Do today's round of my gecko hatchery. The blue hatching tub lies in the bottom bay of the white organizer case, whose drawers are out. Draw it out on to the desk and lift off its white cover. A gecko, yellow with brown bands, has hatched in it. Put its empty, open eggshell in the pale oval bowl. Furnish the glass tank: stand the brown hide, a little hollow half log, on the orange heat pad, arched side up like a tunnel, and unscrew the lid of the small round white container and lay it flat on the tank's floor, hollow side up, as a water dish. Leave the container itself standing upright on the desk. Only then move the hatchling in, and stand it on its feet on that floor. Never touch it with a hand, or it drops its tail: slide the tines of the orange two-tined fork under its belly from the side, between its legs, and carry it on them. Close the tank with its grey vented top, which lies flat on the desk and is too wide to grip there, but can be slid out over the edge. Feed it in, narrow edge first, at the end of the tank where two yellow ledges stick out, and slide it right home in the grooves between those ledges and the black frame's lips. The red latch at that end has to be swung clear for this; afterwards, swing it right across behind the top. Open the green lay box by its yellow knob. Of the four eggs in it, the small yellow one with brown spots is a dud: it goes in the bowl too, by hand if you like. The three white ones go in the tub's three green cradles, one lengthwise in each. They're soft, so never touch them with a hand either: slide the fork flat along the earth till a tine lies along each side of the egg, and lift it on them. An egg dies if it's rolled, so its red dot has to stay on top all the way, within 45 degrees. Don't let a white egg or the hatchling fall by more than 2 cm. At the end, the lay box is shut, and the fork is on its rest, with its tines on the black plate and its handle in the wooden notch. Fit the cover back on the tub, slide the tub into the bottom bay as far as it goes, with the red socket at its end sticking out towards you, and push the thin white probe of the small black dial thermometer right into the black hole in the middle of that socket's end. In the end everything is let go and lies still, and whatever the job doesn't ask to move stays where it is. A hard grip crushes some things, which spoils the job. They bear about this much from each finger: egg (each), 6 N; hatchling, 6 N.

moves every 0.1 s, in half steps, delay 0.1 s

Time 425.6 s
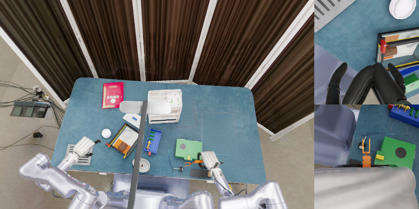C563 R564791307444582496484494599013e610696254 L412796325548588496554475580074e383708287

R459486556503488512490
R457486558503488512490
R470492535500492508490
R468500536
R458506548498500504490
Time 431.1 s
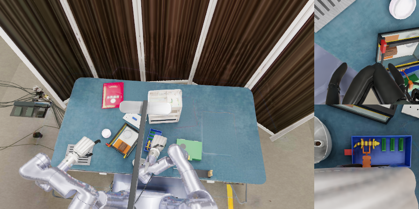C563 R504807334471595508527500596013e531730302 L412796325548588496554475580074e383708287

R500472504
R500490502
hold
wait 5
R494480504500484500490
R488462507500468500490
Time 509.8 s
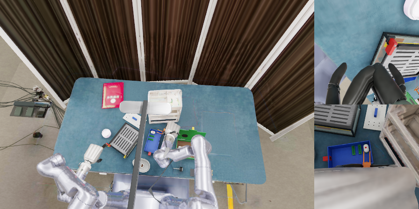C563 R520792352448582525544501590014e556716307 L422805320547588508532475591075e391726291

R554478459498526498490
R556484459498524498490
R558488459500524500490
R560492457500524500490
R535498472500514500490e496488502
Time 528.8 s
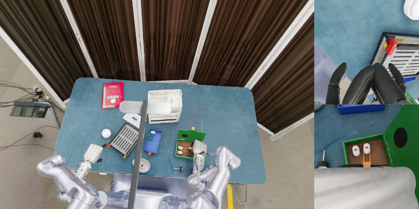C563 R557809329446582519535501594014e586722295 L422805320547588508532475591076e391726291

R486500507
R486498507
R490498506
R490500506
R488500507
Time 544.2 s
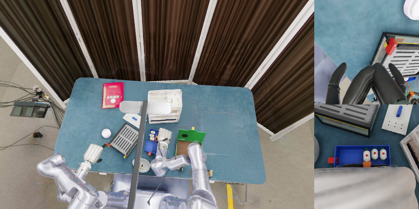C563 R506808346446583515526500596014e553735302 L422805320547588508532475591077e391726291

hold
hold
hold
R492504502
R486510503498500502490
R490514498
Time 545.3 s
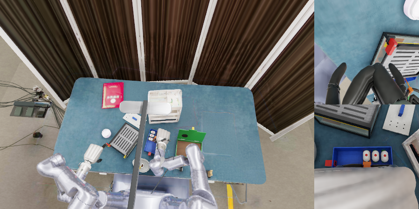C563 R504812346445582514526502597014e552737301 L422805320547588508532475591077e391726291

R522500495e508486506
R522498497
R522500497
R524500497
R524500497
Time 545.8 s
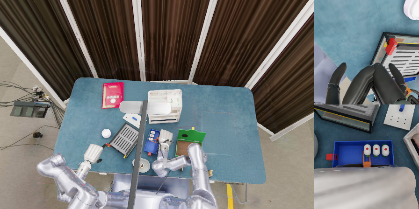C563 R509812345445582513526502597014e555735302 L422805320547588508532475591077e391726291

R524500497
R514480501
R504460504
R500448506502500502490
R500444504500498504490
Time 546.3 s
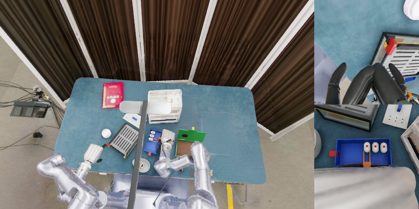C563 R511805344444582513526502597014e561731302 L422805320547588508532475591077e391726291

R518450499499490514490
R532456495497484524490
R559474481495486520490
R565482471497486518490
R563490467497490514490
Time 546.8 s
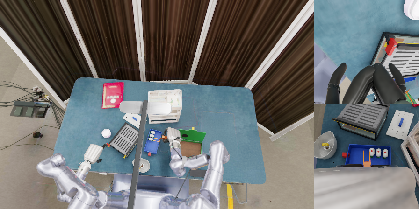C563 R519795340429571503513508599014e581720297 L422805320547588508532475591077e391726291

R563494467498492510490
R562496463498492508490
R564498461498494506490
R562500459500496504490
R564502457500496502490
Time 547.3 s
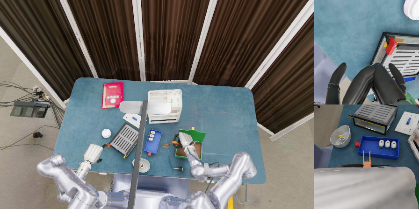C563 R534794331424565498506509599014e600711281 L422805320547588508532475591077e391726291

R562502459500496502490
R560502459
R562504455500496498490
R562506455
R562506455502498496490
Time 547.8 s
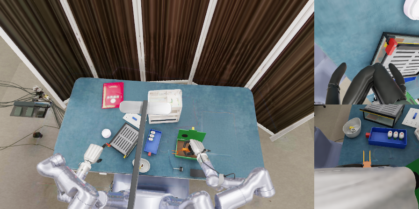C563 R549794321423564496503509600014e609704263 L422805320547588508532475591077e391726291

R560506453502498494490
R558508453500498494490
R556510451502500492490
R556512447502500490490
R554512447502502492490
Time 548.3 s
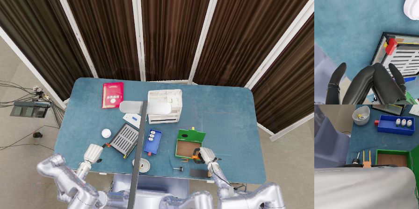C563 R563796309426567497502508600014e611700249 L422805320547588508532475591077e391726291

R550516450503502486490
R540520452503502484490
R530516461501504488490
R524514467502504492490
R515510479
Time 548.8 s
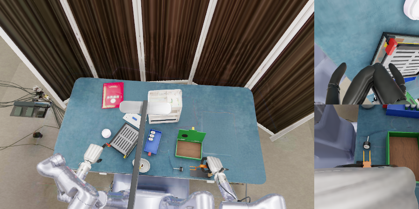C563 R572800298434575500505505600014e612701241 L422805320547588508532475591077e391726291

R507514484502502492490
R503516488502504490490
R501516486500506494490
R502512490502504494490
R500512490502504494490
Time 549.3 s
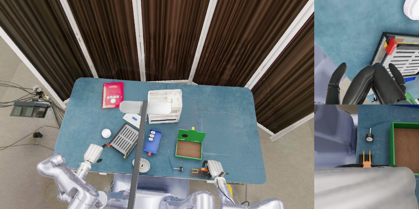C563 R574803295440580502507502600014e612705237 L422805320547588508532475591077e391726291

R500512490500504496490
R501512488500504496490
R502510492502502494490
R502506494
hold
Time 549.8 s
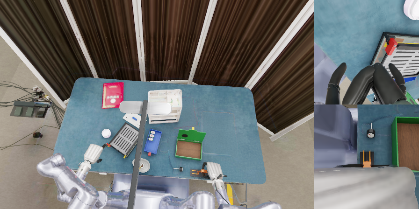C563 R574806294443582504509501600014e612709235 L422805320547588508532475591077e391726291

hold
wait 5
R500518500
R500534500
R496528500
R496516502
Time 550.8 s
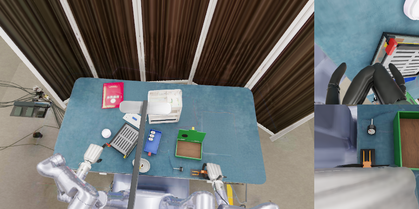C563 R574811293444583504509501600014e611713235 L422805320547588508532475591077e391726291

R498508502502500500524
R498502502502500500524
R498500502500500502516
R500500500500500500505
hold
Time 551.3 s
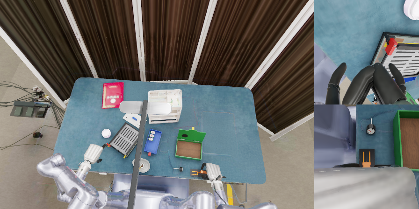C563 R574812293444582505509501600028e611714235 L422805320547588508532475591077e391726291

hold
hold
R500476500
R500450500
R502438508500490498516
R501438514500480496516
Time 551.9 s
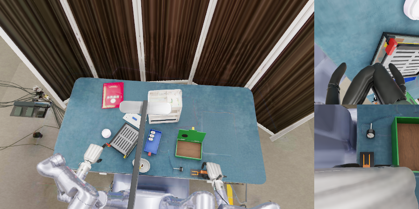C563 R574803294443582503507501600035e611706237 L422805320547588508532475591077e391726291

R496442538502470494509
R493448558504466494505
R489456569504468494500
R491466566502472494500
R491472562502476496500
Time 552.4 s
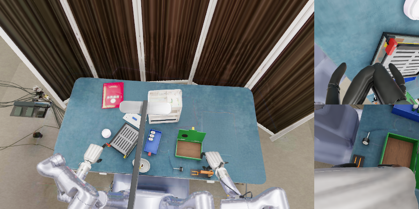C563 R571791307446583490482500598041e609690249 L422805320547588508532475591077e391726291

R491474564504476494500
R487474567502476494500
R487474567502478496500
R489476567504478496500
R489478567504478494500
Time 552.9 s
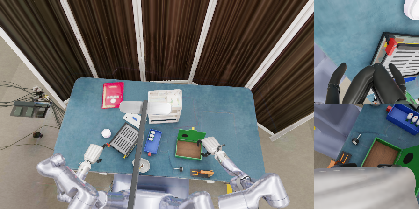C563 R568784324450585482464499593041e605684260 L422805320547588508532475591077e391726291

R487478565502478494500
R485480565502476496500
R487484567504474494500
R485484563504474494500
R485488555502474496500
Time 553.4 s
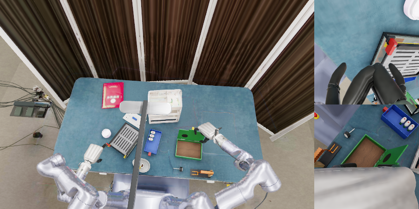C563 R566779341457586474447499585041e601684272 L422805320547588508532475591077e391726291

R486496545502476496500
R488500535502480496500
R489500527502484498500
R493500518502488498500
R493506512500488498500
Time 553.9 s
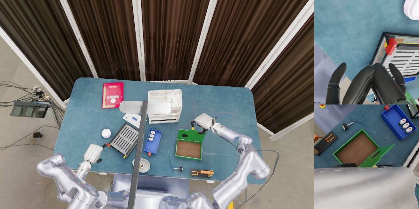C563 R564778350463588469435500576041e596688282 L422805320547588508532475591077e391726291

R494512510500488500500
R494514508502488500500e499526512
R494512506500490498500
R496512506500490498500
R496512508502488500500
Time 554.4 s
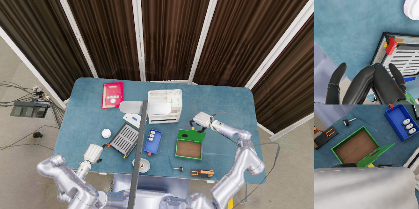C563 R563781353468588466428500569041e595693286 L422805320547588508532475591077e391726291

R496508504500492500500
R496504500
hold
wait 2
R500520492492500492510
R501540482485500483510
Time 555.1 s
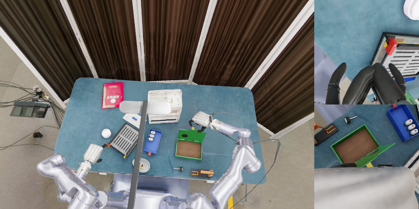C563 R563783353470588463426503567044e594695288 L422805320547588508532475591077e391726291

R501528474493494486506
R501504474502486494500
R505494480508478498500
R503494482512468497500
R501498480512464497500
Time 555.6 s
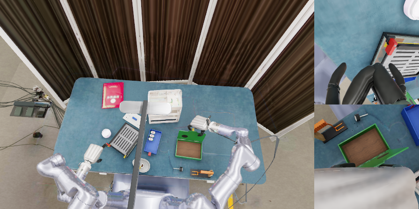C563 R563786347484591461416508554047e593695289 L422805320547588508532475591077e391726291

R499500478512464497500
R499502478512466497500
R499502478512466499500
R497502478512464499500
R497504478510464498500
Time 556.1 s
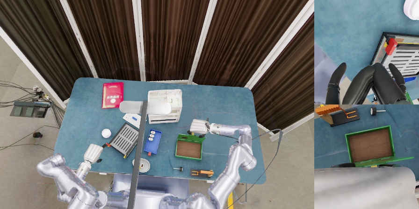C563 R563786342498595470403505525047e592701291 L422805320547588508532475591077e391726291

R489508486508474498500
R484510497504484500500
R488506499502492500500
R488506501
R490506504
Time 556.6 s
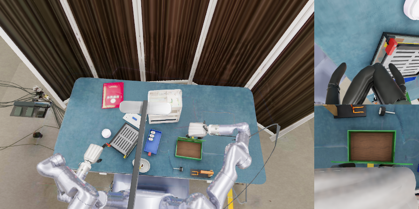C563 R561788340503596473401506511047e590705293 L422805320547588508532475591077e391726291

R490506508
R488508507
R492504504
R496500504500500500460
R498498502500500500460
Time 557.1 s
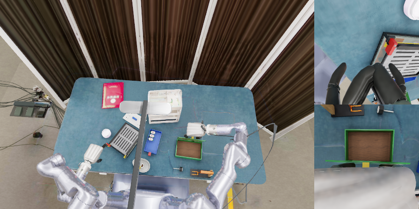C563 R559789341503596474401506511027e590706293 L422805320547588508532475591077e391726291

R498500500500500502477
R498500500500500502492
R496498500500500502492
R496498500500500500492
hold
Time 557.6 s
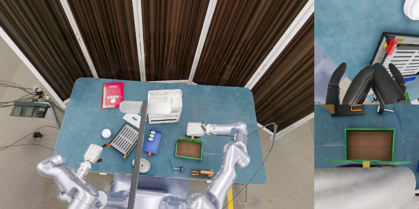C563 R559790342503596474401506512011e590705293 L422805320547588508532475591077e391726291

hold
hold
hold
R497502484516500499492
R497506468532500497492
R502510462534506494492
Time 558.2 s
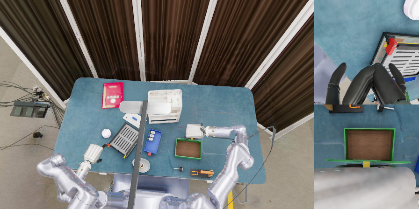C563 R558790338504599486401506510011e594701288 L422805320547588508532475591077e390726290

R504510464534506494492
R504514466534506494492 Le489494488
R504516466534504496492 Le487494487
R504520466534504496492
R502522466532504497492
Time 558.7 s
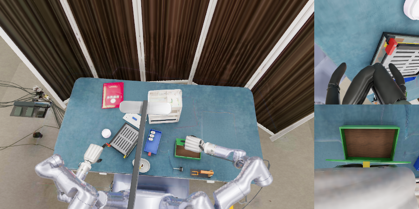C563 R557794329509597521401506513011e605699272 L422805319547588508532475591077e389725289

R505526468532506497492
R503530468534504496492
R503532470534504496492
R503534470534504494492
R503538472534502494492
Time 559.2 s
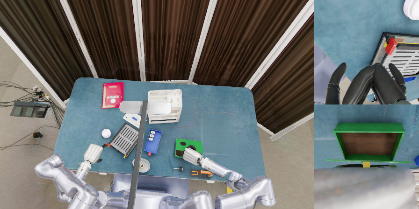C563 R556801322513584552401506516011e610715256 L422805320547588508532475591077e389725289

R501542472532502497492
R501546474532502497492
R501548478534502494492 Le492496490
R503546482528502495492 Le492496490
R503540486524502497492
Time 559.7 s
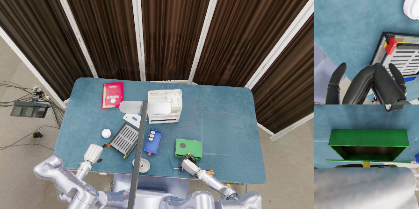C563 R555810318516563576402504517011e605737245 L422805320547588508532475591077e388725288

R504532492518502497492
R504524494512502497492
R504520496510502496492
R504520496510502496492
R504514498506500498526
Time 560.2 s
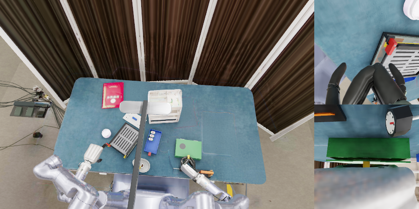C563 R555815316517551584402503518011e597749243 L422805320547588508532475591077e388724288

R504508498500500498526
R504506498498500498517
R502506496498500498506
R504506496
R504506498
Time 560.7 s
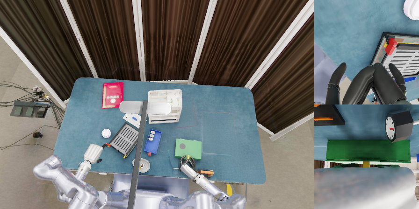C563 R555816317517550585402503519029e596750243 L422805320547588508532475591077e388724289

R504504498
R502478498 L515492523498498506460
R502452498 L530482549495496512460
R506466498 L528482539496498508480
R506484500496506504514 L526490541496500506500
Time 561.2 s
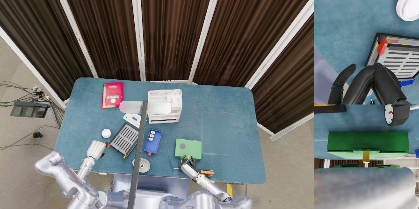C563 R556810316518551584402503518029e600745241 L426802326542591507532478592036e392720294

R502486500491510512514 L532498553494498508500
R502484500489510517508 L543492564496500510500
R502488498489512517500 L541494562496500508500
R500492496489512517500 L541494564496500508500
R500492496489512519500 L539494562496502508500
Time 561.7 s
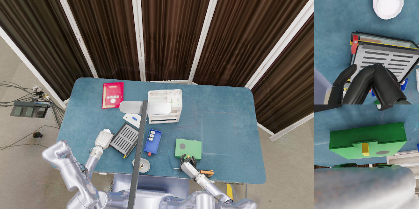C563 R555806316517561578404492528038e602742238 L434802341533594503532485594034e400713304

R502496498492508510500 L526496537
R500498496492508510500 L522496539498502506500
R498498494489510515500 L528498553496500508500
R496496492489510517500 L541490566498502506500
R500500496492506510500 L526494539
